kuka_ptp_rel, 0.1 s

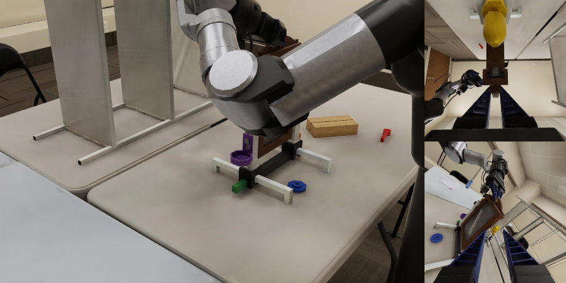R joints 25 -64 0 -127 17 -34 -71, 309 -154 322, 52 85 0, 60 -37 71, 40. L joints -48 45 -16 -102 103 76 -47, 381 -3 352, 0 -84 -54, 100 0 0, 20. Camera -206 912 640, 58 -68 -45, -76 -65 0

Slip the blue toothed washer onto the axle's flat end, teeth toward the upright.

R: GRIP(40.7)
L: PTP_REL {A1 0.12, A2 0.98, A3 1.07, A4 0.18, A5 1.20, A6 0.93, A7 0.33}
L: GRIP(20.5)
